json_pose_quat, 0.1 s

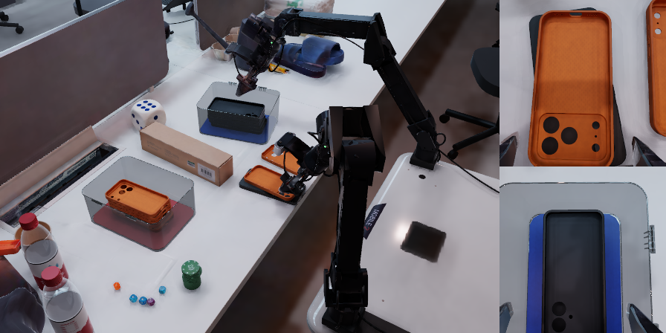R 542 -191 145, 47 13 -87, 25 -97 -1, 88. L 263 23 53, 57 -3 -82, -7 -100 -1, 87. Camera -120 866 853, 40 -66 -63, -85 -52 0
{"right": {"position": [0.542, -0.191, 0.145], "rotation": [0.035, -0.960, -0.124, -0.248], "gripper": 0.088}, "left": {"position": [0.263, 0.023, 0.053], "rotation": [0.007, 0.954, -0.033, 0.299], "gripper": 0.087}}

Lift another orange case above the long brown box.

{"right": {"gripper": 0.089}, "left": {"position": [0.266, 0.025, 0.049], "rotation": [0.009, 0.955, -0.035, 0.295], "gripper": 0.089}}
